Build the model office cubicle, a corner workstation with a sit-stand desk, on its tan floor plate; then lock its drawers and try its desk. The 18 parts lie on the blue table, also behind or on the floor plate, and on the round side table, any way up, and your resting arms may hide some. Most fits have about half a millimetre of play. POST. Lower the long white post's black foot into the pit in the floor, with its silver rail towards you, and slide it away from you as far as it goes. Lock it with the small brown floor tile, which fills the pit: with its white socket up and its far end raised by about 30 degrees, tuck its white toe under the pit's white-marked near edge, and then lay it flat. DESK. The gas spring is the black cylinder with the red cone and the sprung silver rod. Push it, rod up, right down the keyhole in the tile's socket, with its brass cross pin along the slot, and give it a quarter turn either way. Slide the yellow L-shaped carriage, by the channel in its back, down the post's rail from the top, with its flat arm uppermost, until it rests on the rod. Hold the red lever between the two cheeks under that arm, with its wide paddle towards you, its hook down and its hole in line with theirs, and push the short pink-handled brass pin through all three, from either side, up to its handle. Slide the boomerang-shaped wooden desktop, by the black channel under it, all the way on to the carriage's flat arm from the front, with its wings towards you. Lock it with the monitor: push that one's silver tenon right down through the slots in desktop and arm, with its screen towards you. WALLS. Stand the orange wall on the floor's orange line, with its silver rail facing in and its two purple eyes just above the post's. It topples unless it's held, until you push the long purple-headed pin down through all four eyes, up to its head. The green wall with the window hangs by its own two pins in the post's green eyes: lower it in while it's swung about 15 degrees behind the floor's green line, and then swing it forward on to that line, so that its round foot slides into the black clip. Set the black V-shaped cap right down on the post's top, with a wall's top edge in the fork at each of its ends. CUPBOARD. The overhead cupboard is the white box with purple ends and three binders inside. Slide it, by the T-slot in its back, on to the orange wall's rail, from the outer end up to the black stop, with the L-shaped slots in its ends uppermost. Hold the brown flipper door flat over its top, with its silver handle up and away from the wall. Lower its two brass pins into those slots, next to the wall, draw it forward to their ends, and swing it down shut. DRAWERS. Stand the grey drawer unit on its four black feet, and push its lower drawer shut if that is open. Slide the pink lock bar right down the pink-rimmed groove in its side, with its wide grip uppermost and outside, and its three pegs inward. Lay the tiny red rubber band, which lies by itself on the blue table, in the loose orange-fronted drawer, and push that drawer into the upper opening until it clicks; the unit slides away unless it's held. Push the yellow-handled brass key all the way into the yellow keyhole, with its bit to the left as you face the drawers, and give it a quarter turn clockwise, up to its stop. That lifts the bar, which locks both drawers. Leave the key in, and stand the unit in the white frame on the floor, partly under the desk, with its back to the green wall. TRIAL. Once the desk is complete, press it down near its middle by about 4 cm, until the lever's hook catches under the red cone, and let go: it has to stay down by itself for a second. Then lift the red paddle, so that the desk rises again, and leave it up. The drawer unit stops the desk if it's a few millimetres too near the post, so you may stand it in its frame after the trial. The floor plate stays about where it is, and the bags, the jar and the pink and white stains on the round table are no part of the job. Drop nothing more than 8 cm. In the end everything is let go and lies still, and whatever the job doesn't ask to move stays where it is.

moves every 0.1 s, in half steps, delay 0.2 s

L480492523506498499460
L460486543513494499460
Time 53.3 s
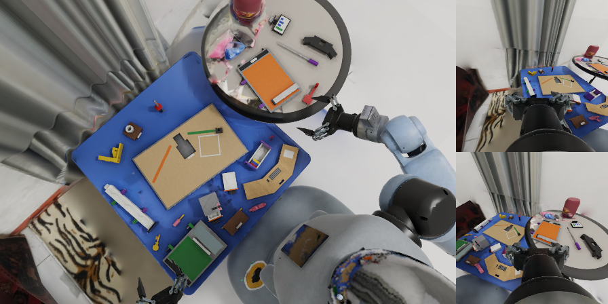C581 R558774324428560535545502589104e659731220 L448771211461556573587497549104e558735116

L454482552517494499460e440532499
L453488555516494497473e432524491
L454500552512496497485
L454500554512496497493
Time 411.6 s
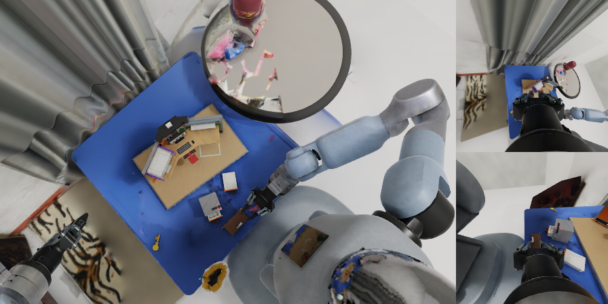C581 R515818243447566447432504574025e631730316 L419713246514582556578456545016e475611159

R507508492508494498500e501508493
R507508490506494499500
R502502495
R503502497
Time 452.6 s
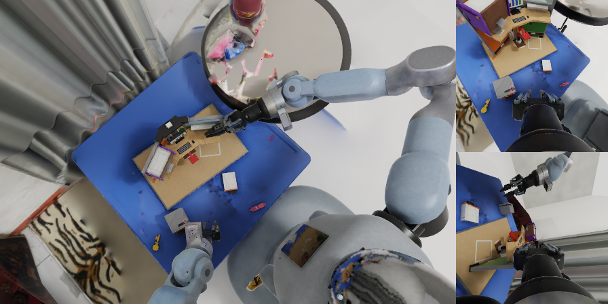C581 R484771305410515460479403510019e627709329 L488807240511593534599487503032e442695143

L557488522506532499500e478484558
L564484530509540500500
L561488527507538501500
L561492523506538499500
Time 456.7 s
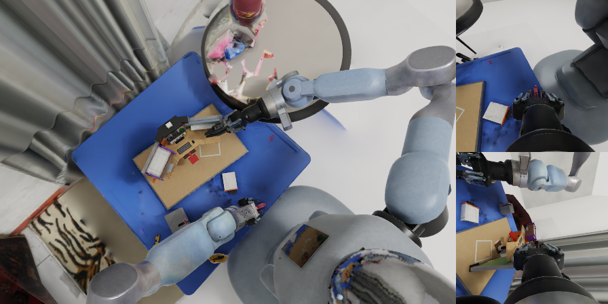C581 R484771305410515460479403510019e627709329 L530827253547586519538500408032e440700201

L505508497500500500469
L502504499500500500469
L502502499500500500479
L501502497500500500488
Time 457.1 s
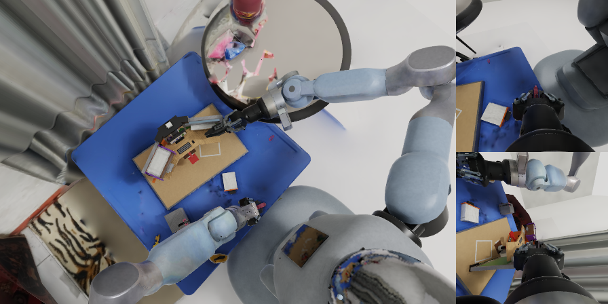C581 R484771305410515460479403510019e627709329 L530828253547586519539500408017e440701201

L501502497499500498488
L501500497499500498488
L501502497
hold
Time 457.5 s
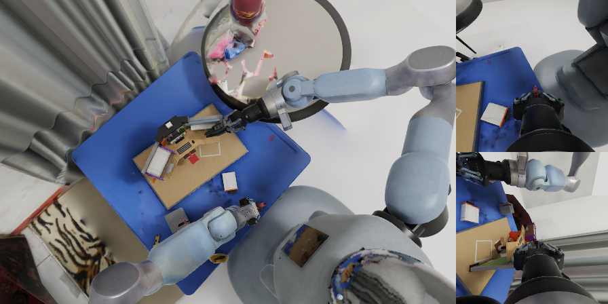C581 R484771305410515460479403510019e627709329 L530828253547586519539500408013e440701201

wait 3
R502500490512494508500 L501472497
R502502481524488513500 L501442497
R503504477527484516500 L501438502509514505490
R502504475527484516500 L502454504517528508490
R502504479527486516500 L499468498519532509490e496468502
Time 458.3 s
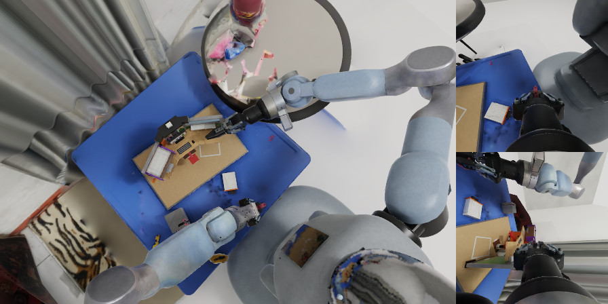C581 R485771302411514456486401497019e627710329 L530822253547586519537500407013e439697200

R503502477527486516500 L497472499519532509490e497472499
R503502477527484516500 L493474499519532509490
R502502475527484516500 L489474501520532511490
R500502476527484516500 L487476500518532511490
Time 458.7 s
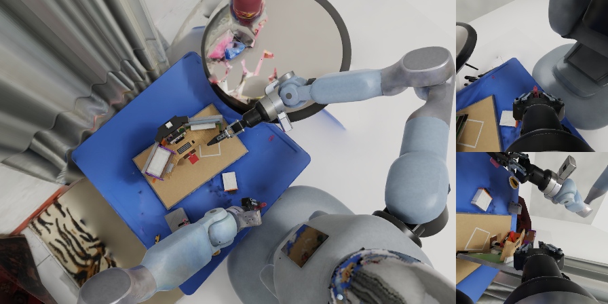C581 R486772298414513450497402479019e625711329 L530816254546587521518514403013e438691200

R502502475527484516500 L488476499518532510490
R502500475527484516500 L483476501518532510490
R502502475527484516500 L482478499520534511490e498466492
R501500473527484516500e497510497 L478478501520532511490e497470488
